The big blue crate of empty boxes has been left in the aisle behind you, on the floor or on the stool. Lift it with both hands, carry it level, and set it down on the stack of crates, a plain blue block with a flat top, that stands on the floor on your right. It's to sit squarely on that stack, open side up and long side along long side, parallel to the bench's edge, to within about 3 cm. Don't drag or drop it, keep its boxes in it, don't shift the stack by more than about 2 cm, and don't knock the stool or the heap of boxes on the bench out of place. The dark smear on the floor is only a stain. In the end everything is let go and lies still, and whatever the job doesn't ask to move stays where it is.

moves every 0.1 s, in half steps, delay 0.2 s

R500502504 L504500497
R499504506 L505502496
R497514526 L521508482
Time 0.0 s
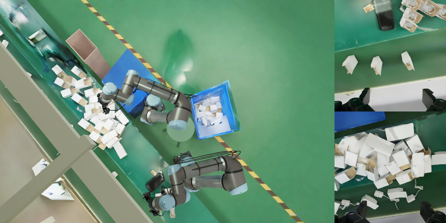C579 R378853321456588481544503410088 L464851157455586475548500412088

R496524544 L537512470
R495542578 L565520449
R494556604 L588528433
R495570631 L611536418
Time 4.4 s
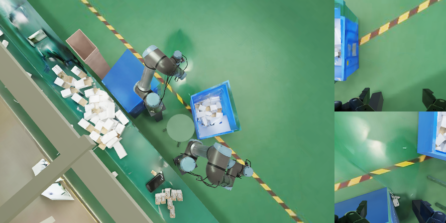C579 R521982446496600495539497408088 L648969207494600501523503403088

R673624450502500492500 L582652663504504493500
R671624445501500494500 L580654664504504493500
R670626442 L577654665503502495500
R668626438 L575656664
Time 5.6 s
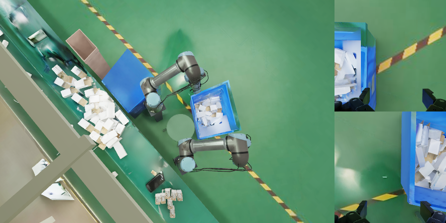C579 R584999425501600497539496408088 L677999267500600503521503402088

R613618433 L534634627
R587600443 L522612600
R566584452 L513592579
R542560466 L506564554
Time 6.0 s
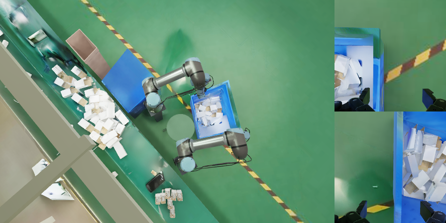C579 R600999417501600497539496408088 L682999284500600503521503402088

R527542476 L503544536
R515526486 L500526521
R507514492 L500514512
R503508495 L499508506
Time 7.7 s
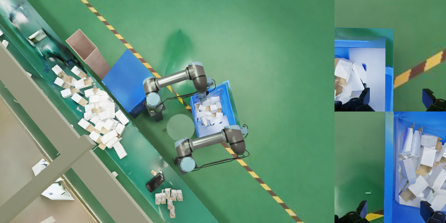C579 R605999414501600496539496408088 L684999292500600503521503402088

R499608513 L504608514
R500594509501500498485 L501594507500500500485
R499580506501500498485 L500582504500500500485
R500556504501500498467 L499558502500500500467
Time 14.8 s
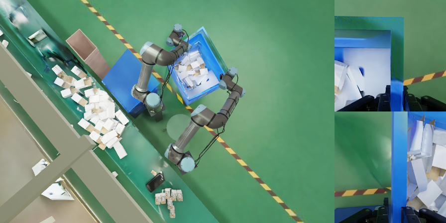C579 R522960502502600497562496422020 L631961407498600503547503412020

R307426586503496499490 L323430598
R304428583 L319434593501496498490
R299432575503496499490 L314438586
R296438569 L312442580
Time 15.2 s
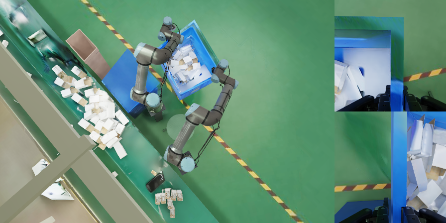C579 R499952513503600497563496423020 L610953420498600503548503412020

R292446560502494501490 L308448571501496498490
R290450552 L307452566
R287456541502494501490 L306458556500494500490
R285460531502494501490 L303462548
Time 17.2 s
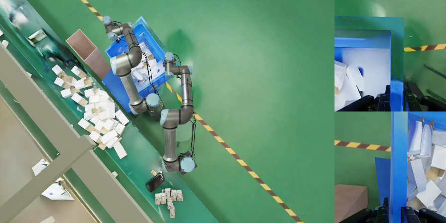C579 R376939502504600497574495433020 L499941426497600502561503421021

R332518371502488501490 L363516421501488498490
R338526372502488501490 L368522421501490498490
R354534381502490501490 L381530426503490499490
R368542391502492501490 L392536430502492501490
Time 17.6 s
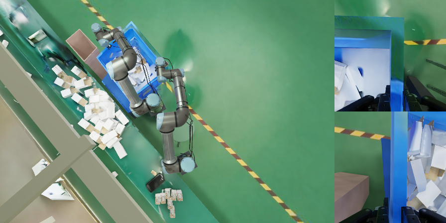C579 R355941487504600498578496437020 L481943417498600502565503424021

R392548410502494501490 L412542441502494501490
R413552426 L427546450
R435548448 L447542463
R454542463 L462536474
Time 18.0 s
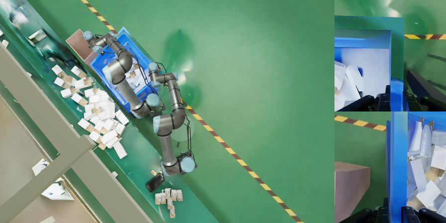C579 R339946473504600498580496440020 L468948409498600502567503426021

R471530479 L477524485
R482520487 L487516490
R490510494 L493508496
R494504499 L498504499
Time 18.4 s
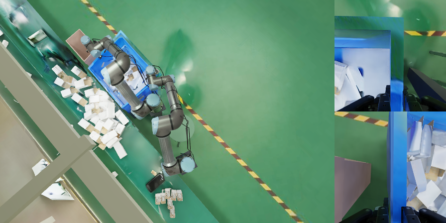C579 R332952468504600498580496440020 L462953405497600502568503427021

R496500500
R497498501
R497496501
R497496501
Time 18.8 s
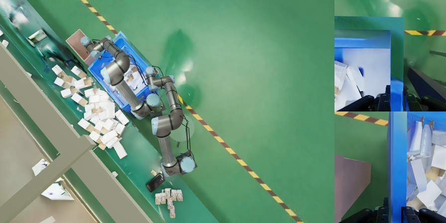C579 R332953467504600498580496440020 L461954404497600502568503427020

R498496503
R498496503
R498496503 L501498503
R500498504 L503500504
R499500506 L503502504
R501502507 L504504505
R501502507 L503506506
R502504508 L503506506
R501504507 L503506506
R501504507 L504506505
R502504505 L503506504
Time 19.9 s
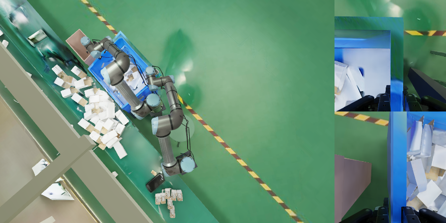C579 R332954468504600498580496440020 L462955405497600503568504427020

R500506504 L503506504
R500506504 L503506502
R500506504 L503508502
R500506504 L503508502
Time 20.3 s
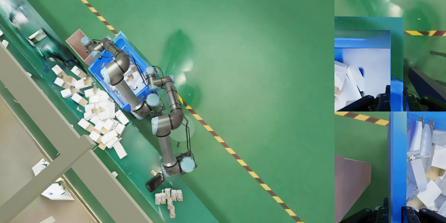C579 R332954468504600498580496440020 L462955405497600503568504427020

R500508504 L503508502
R501508503 L502510501
R501508503 L503510499
R501508503 L503510499
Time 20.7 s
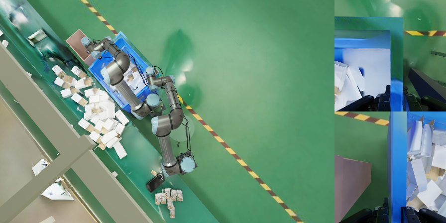C579 R332955468504600498580496441020 L462956405497600503568504427020

R501508503 L503510499
R501508503 L503510499
R501506503 L503510499
R501506503 L503510499
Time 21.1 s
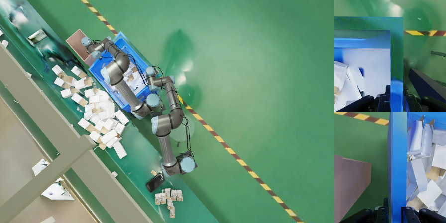C579 R332956468504600499580496441020 L462957405497600503568504427020

R500500500 L500500500
hold
R501498498 L498498499
R503498499
R503496499
R503496499
R503496499500500500540 L500500500500500500540
R503494499500500500540 L498500499500500500540
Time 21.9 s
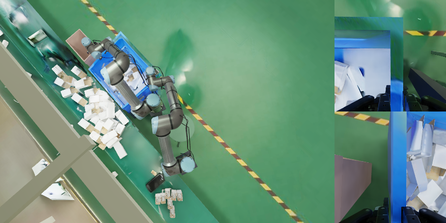C579 R332957468503600499580496441020 L462957405497600503568504427020

R503494499500500500540 L498498499500500500540
R502494501500500500540 L498498499500500500540
R502488501500500500540 L500490500500500500540
R503484499498500499540 L500484500500500500540
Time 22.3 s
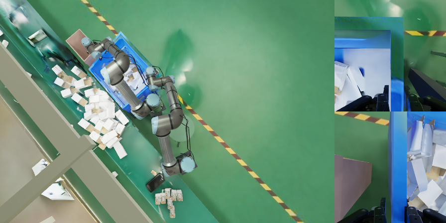C579 R332956468503600499580497440036 L462957405497600503568504426035

R502448501500500500530 L504446505500500500528
R502412501500500500528 L508412509502500501527
R501376503500500500520 L518376517502500501523
R502350501500500500507 L526350524502500501510
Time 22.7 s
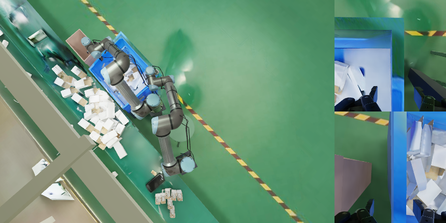C579 R332954468503600499580496441074 L462955405498600503568504426071

R502352501 L529352526
R502360501 L531360527
R502394501 L525392521
R502422501 L519422515
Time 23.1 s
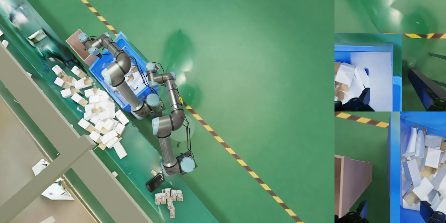C579 R332938468503600499580496441088 L464939408497600503567504426087

R502452501 L511450509
R502472501 L507472504
R502486501 L503484502
R502492501 L502492501
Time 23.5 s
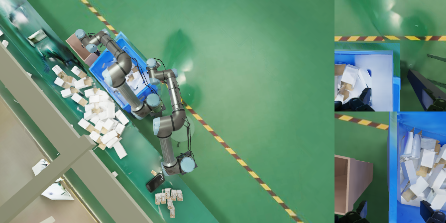C579 R332928468503600499580496441088 L467929410497600503567504426087

R501496503 L502494501
hold
hold
hold
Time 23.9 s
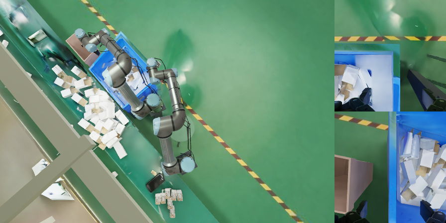C579 R332926468503600499580496441088 L467927410497600503567504426087

hold
hold
hold
hold
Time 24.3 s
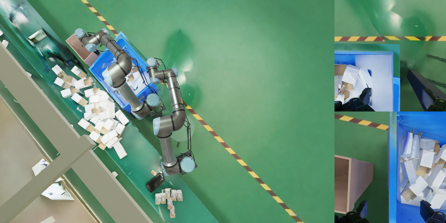C579 R332926468503600499580497441088 L467927410497600503567504426087

hold
hold
hold
hold
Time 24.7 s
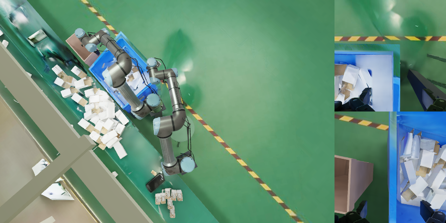C579 R332926468503600499580497441088 L467927410497600503568504426087

hold
hold
hold
hold
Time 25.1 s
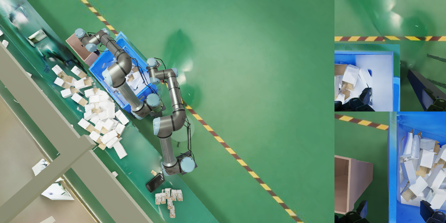C579 R332926468503600499580496441088 L467927410497600503568504426087

done
